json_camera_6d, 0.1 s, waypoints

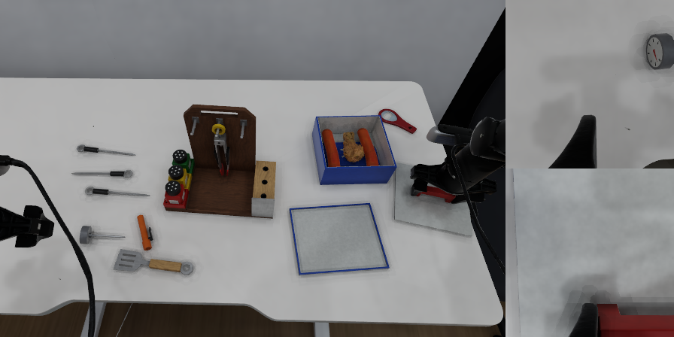R 374 50 700, 4 41 91, 97 20 -13, 72. L -353 88 514, 2 24 97, 100 3 -3, 80. Camera 634, 0 -56 -83
{"right": {"position": [0.374, 0.050, 0.700], "rotation": [0.240, -0.888, 0.393, 0.970, 0.202, -0.135], "gripper": 0.072}, "left": {"position": [-0.353, 0.088, 0.514], "rotation": [0.032, -0.970, 0.240, 0.999, 0.027, -0.025], "gripper": 0.080}}

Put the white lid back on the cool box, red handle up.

{"right": {"position": [0.375, 0.038, 0.681], "rotation": [0.240, -0.888, 0.394, 0.970, 0.201, -0.136], "gripper": 0.031}, "left": {"position": [-0.353, 0.088, 0.514], "rotation": [0.040, -0.970, 0.242, 0.999, 0.035, -0.024], "gripper": 0.080}}
